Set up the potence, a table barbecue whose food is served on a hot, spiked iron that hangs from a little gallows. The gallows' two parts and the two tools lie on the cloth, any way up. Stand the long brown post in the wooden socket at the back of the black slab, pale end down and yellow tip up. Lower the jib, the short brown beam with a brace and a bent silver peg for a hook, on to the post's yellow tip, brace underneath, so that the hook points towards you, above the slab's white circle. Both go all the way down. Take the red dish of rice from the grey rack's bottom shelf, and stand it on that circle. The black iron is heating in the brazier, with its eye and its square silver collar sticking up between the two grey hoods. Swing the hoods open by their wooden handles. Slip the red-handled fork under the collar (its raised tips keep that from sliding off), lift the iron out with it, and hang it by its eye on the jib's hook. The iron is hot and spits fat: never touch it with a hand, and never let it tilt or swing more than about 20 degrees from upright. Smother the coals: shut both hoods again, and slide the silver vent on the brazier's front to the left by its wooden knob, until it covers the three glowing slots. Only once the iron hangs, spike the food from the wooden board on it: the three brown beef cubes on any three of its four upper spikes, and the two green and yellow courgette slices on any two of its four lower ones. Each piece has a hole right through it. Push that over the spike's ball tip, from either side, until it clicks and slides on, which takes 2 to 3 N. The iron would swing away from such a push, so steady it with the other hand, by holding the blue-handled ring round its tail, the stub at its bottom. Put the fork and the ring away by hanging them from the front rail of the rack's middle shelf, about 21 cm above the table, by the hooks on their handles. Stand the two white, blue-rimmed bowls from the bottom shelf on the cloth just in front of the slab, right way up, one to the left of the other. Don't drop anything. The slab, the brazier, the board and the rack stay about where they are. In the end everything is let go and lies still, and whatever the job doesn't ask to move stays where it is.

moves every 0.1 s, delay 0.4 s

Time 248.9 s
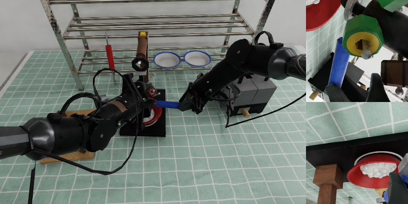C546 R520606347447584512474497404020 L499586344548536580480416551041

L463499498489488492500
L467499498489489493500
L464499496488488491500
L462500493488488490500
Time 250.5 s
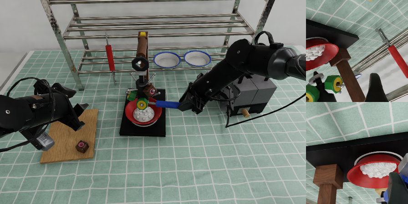C546 R520606347447584512474497404020 L449590342519563575427458554041

L479519509490491491500
L479520509490491491500
L477522509490491490500
L478522509490491490500
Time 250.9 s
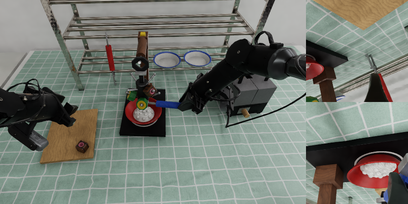C546 R520606347447584512474497404020 L439597345516571568417473548041

L480520508492492490500
L484517507493493491500
L487513505495494492500
L490510504496496493500
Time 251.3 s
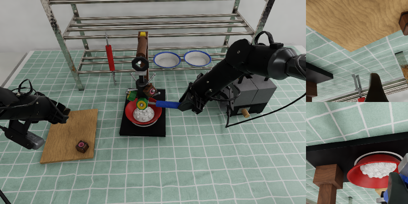C546 R520606347447584512474497404020 L430606349515577562410485541041

L493508504497497494500
L496505503497497494500
L497504503498498495500
L497503502498498495500
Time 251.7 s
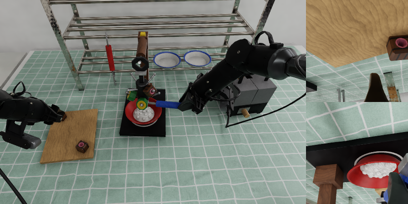C546 R520606347447584512474497404020 L424611350515580558406493534041

L497504502498498495500
L497504502498498495500
L499503502499498495500
L501500502499499496500
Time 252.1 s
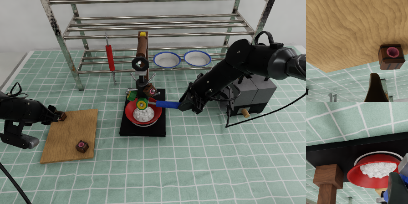C546 R520606347447584512474497404020 L421614351515581556405496531041

L503499502500500496500
L503498502500500497500
L503498501
L503498501
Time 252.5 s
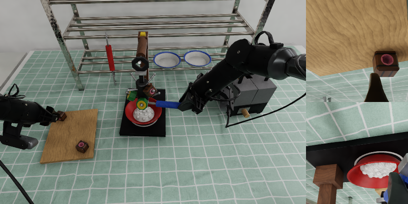C546 R520606347447584512474497404020 L419616351516582556404499529041

L503498501
L502499501
hold
hold
